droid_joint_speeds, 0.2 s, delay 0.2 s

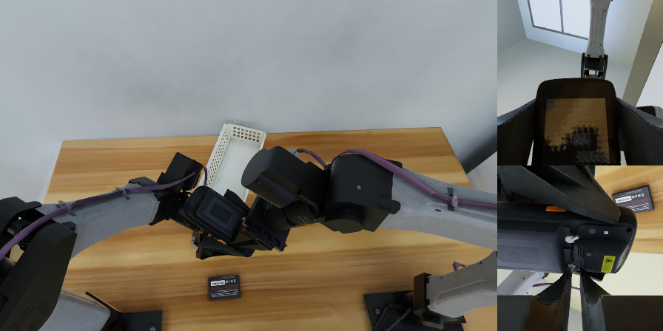R joints 68 91 86 -53 1 97, 121 58 225, 20 48 -85, -44 -74 -52, 8. L joints -32 91 42 -20 83 -114, 135 42 195, -49 -87 -12, 87 -49 -3, 75. Camera -47 72 742, 52 -7 -85, -8 -100 4

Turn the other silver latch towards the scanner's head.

[-0.01, 0.14, 0.21, -0.15, -0.04, -0.39, 1.00, 0.00, 0.00, 0.00, 0.00, 0.00, 0.00, 0.61]
